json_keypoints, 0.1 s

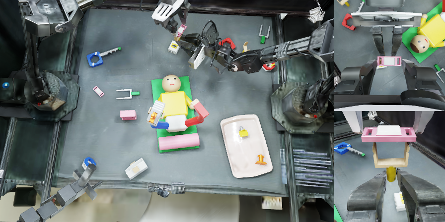R 193 -7 141, 49 85 -19, 87 -50 0, 11. L 195 -1 210, -14 -22 -97, -87 50 1, 46. Camera -292 25 909, 28 0 -96, 5 -100 1
{"right": {"points": [134.0, -109.7, 163.9, 179.0, 0.3, 141.2, 206.1, -15.2, 141.2]}, "left": {"points": [211.4, 25.7, 325.6, 165.9, 15.8, 210.2, 223.2, -17.3, 209.4]}}

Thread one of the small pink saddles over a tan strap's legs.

{"right": {"points": [134.0, -108.9, 162.0, 183.9, -1.8, 138.9, 201.2, -11.8, 138.7]}, "left": {"points": [212.2, 28.3, 329.7, 187.1, 6.1, 214.1, 204.7, -3.8, 213.9]}}
